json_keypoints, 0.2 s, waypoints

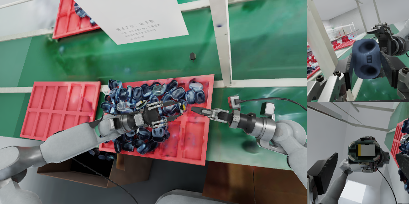R 462 -68 211, 16 96 23, 19 20 -96, 82. L 461 -25 224, 26 -96 9, -93 -28 -25, 37. Camera 304 -200 861, 25 38 -89, 11 -93 -36
{"right": {"points": [442.9, -183.3, 183.8, 452.8, -78.4, 260.6, 472.2, -58.1, 162.3]}, "left": {"points": [429.4, 90.0, 213.1, 434.7, -33.2, 216.6, 487.3, -17.4, 230.9]}}

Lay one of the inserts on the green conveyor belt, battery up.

{"right": {"points": [445.6, -159.7, 189.6, 455.8, -55.1, 266.8, 475.5, -34.5, 169.1]}, "left": {"points": [428.3, 89.4, 214.0, 439.7, -32.1, 218.5, 481.7, -19.3, 229.5]}}
